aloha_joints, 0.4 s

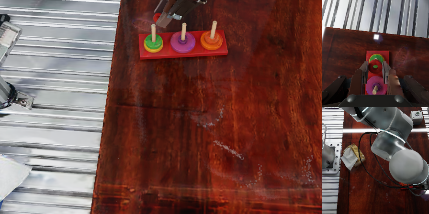R joints -24 -31 18 117 24 81 -42, 623 -163 96, 45 15 -88, 17 -98 -8, 25. Camera 595 264 557, 3 -45 -89, -100 -8 1
[-0.424, -0.541, 0.318, 2.034, 0.415, 1.409, -0.729, 0.26]

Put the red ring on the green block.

[-0.418, -0.565, 0.317, 2.022, 0.414, 1.423, -0.730, 0.00]
